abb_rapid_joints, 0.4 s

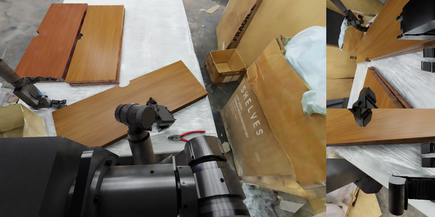R joints -110 125 -152 132 78 118 42, 274 -263 93, -14 61 -78, 16 79 59, 121, tips -61 -29 152, -100 -166 147, -77 -188 143, -6 -90 62. L joints -25 77 -133 67 -138 -76 42, 467 253 111, 46 -86 -20, -57 -12 -81, 121, tips -61 51 146, -91 186 128, -70 213 122, -11 105 32. Camera 27 -297 758, 44 -4 -90, -4 -100 2
T_ROB_R: MoveAbsJ [-109.7,125.4,-151.7,132.0,78.2,117.8,41.8], vmax, fine, tool0;
T_ROB_R: g_MoveTo 121.3;
T_ROB_R: Set_thumb [-60.9,-28.9,151.9];
T_ROB_R: Set_index [-100.1,-165.7,146.8];
T_ROB_R: Set_middle [-76.8,-187.5,142.7];
T_ROB_R: Set_ring [-5.8,-89.7,62.3];
T_ROB_L: MoveAbsJ [-25.1,77.3,-133.4,67.2,-137.7,-76.2,41.6], vmax, fine, tool0;
T_ROB_L: g_MoveTo 121.3;
T_ROB_L: Set_thumb [-61.3,50.6,145.6];
T_ROB_L: Set_index [-91.2,186.2,127.8];
T_ROB_L: Set_middle [-69.6,212.5,122.3];
T_ROB_L: Set_ring [-11.1,104.8,32.3];

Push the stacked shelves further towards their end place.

T_ROB_R: MoveAbsJ [-109.2,125.6,-150.3,131.1,79.9,116.7,42.2], vmax, fine, tool0;
T_ROB_R: g_MoveTo 124.0;
T_ROB_R: Set_thumb [-60.7,-29.1,151.8];
T_ROB_R: Set_middle [-76.6,-187.2,142.8];
T_ROB_R: Set_ring [-5.9,-89.5,61.6];
T_ROB_L: MoveAbsJ [-25.5,77.1,-133.6,69.6,-137.1,-75.0,39.9], vmax, fine, tool0;
T_ROB_L: g_MoveTo 124.2;
T_ROB_L: Set_thumb [-60.7,51.5,145.3];
T_ROB_L: Set_index [-91.0,185.8,127.9];
T_ROB_L: Set_middle [-68.4,210.5,123.1];
T_ROB_L: Set_ring [-11.1,104.8,32.4];
